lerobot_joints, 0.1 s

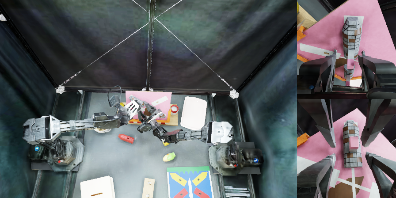R joints -12 24 24 -135 66 104, 245 37 196, 77 62 12, 35 -57 75, 52. L joints 15 -2 19 49 46 -146, 226 58 215, 66 -36 -66, 40 -57 72, 38. Camera -217 18 1244, 43 -2 -90, 2 -100 3
{"right_j1.pos": -11.5, "right_j2.pos": 24.2, "right_j3.pos": 23.7, "right_j4.pos": -135.1, "right_j5.pos": 66.1, "right_j6.pos": 103.5, "right_grip.pos": 76, "left_j1.pos": 14.7, "left_j2.pos": -2.5, "left_j3.pos": 18.6, "left_j4.pos": 49.4, "left_j5.pos": 45.5, "left_j6.pos": -146.1, "left_grip.pos": 55}

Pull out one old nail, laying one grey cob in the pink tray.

{"right_j1.pos": -11.5, "right_j2.pos": 24.3, "right_j3.pos": 23.7, "right_j4.pos": -135.1, "right_j5.pos": 66.1, "right_j6.pos": 103.5, "right_grip.pos": 75, "left_j1.pos": 15.0, "left_j2.pos": -2.8, "left_j3.pos": 18.0, "left_j4.pos": 50.1, "left_j5.pos": 45.4, "left_j6.pos": -146.0, "left_grip.pos": 55}
